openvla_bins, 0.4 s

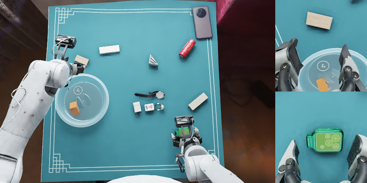R 194 180 959, -7 -28 96, 99 -13 3, 92. L -257 -107 933, 7 -22 97, 99 16 -3, 70. Camera 992, 0 -15 -99

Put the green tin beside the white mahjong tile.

128 128 128 128 128 128 198 128 129 126 127 127 125 147
